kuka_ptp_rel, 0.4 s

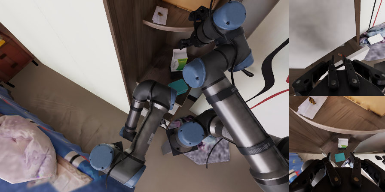R joints -73 -54 -113 -76 81 16, 375 -293 1103, 48 -2 -88, -3 -100 1, 69. L joints -130 -174 -134 86 91 34, 256 -160 486, 58 -47 -67, -81 -39 -43, 30. Camera -78 36 1648, 41 -10 -91, -24 -97 0

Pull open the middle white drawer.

R: GRIP(68.0)
L: PTP_REL {A1 1.73, A2 7.73, A3 2.46, A4 -19.92, A5 -7.98, A6 -15.30}
L: GRIP(30.4)
